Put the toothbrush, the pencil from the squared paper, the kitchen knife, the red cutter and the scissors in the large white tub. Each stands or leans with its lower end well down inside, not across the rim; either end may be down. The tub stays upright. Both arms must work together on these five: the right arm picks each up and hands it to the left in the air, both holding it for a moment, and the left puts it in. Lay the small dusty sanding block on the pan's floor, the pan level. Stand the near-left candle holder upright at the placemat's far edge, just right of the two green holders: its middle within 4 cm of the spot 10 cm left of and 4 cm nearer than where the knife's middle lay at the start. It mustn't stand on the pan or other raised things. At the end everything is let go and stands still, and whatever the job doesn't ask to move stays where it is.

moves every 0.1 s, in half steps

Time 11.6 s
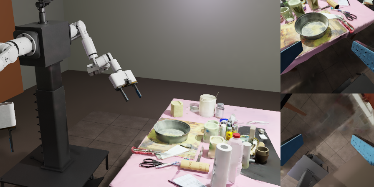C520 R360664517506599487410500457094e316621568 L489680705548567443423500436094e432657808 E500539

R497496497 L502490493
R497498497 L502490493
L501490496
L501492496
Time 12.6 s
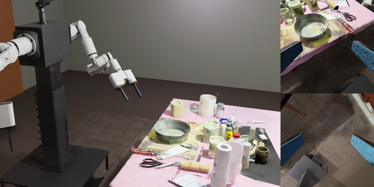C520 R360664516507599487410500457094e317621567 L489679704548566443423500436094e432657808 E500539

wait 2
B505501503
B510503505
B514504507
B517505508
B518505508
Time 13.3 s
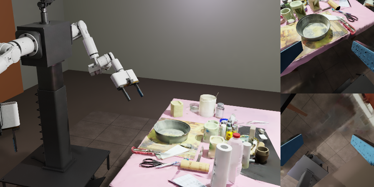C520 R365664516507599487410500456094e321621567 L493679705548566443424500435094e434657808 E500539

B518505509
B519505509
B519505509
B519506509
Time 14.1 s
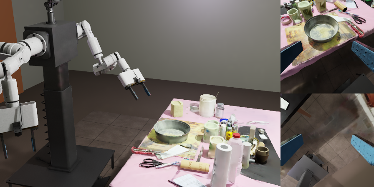C520 R383664516507599487412500453094e337621565 L504679710550566445426500433094e442657811 E500539

B518505509
B518505509
B518506509
B519506509
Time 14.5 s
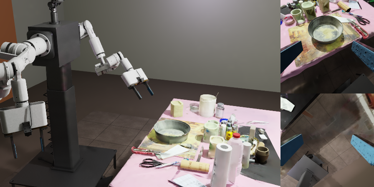C520 R392664517507599487413500451094e345621565 L509679712551566446427500432094e446657812 E500539

B519506509
B519505509
B518505508
B518505509
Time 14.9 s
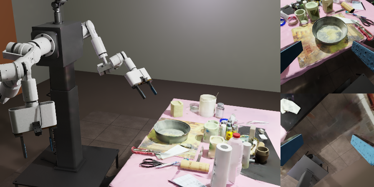C520 R401664517508599487414500450094e354621565 L515679715552566447428500430094e450657813 E500539

B518505509
B518505509
B518505509
B518505509
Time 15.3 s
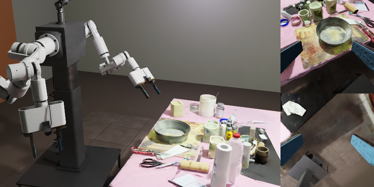C520 R410664518508599487414500448094e361621564 L521679717553566447430500429094e454657815 E500539

B518506508
B519506508
B519506509
B519505509
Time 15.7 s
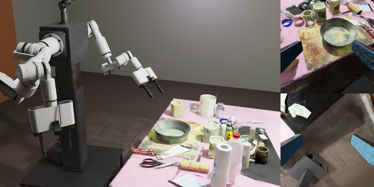C520 R419664518508599488415500447094e369621564 L526679720554566448431500428094e458657816 E500539

B519505509
B518505509
B518505509
B518505509
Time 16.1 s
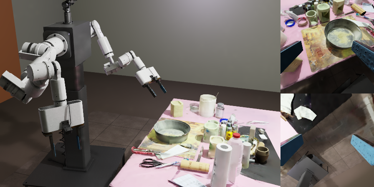C520 R427664519508599488416500445094e378621564 L531679722555566449432500427094e461657817 E500539

B518505509
B518505509
B518506509
B519506509
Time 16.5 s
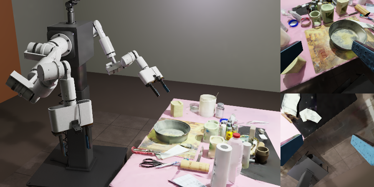C520 R436664520509599488417500444094e386621564 L537679725556566450433500426094e465657819 E500539

B519506508
B519505508
B519505509
B518505509
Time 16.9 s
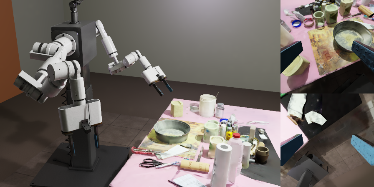C520 R445664521509599488418500443094e394621565 L542679728557566451434500424094e469657821 E500539

B518505509
B518505509
B518505509
B518505509
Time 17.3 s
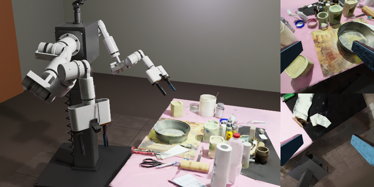C520 R454664523509599488419500441094e402621565 L547679731557566452436500423094e472657822 E500539

B519505509
B519505509
B519505509
B518505509
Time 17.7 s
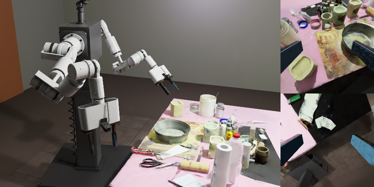C520 R463664524509599488420500440094e410621566 L553679734558566453437500422094e476657824 E500539

B518505509
B518505508
B518506508
B519506509
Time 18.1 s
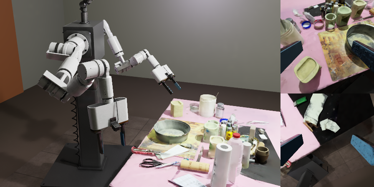C520 R471664526509599488421500439094e418621566 L558679737559566454438500421094e480657826 E500539

B519506509
B519505509
B519505509
B518505509
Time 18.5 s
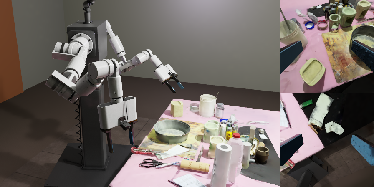C520 R480664528510599489422500437094e426621567 L563679740560566455440500420094e483657828 E500539

B518505509
B518505509
B518505509
B518505508
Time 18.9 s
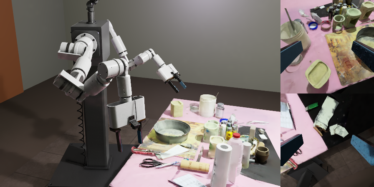C520 R489664530510599489423500436094e434621568 L568679743561566456441500419094e487657830 E500539

B518505508
B519505509
B519505509
B519505509
